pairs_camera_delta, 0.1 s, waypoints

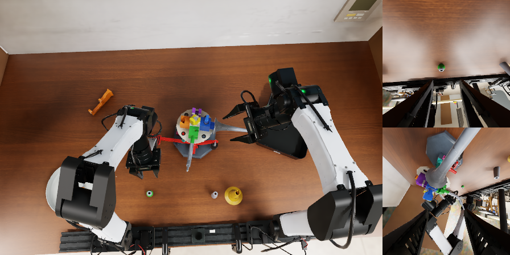R 115 2 725, -75 27 61, 31 95 -4, 64. L -138 156 817, 9 75 66, 100 -8 -4, 47. Camera 903, 0 -37 -93

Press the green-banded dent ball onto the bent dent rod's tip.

R: position x=+1 y=+0 z=-1 rotation rx=+0.3 ry=+0.0 rz=-0.4 grip=+1 | L: position x=-7 y=+34 z=+16 rotation rx=-3.4 ry=-2.9 rz=+3.1 grip=+1
